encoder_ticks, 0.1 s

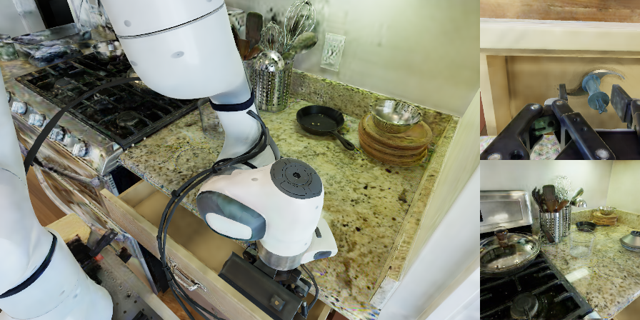R joints -16 14 -19 -155 34 165 -72, 293 -251 -44, 2 5 -100, -7 100 5, 50. Camera 30 -389 560, 58 49 -65, 65 -76 0
1869,2211,1827,288,2436,3931,1234,50

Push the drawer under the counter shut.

1883,2060,1703,222,2243,3802,1325,46
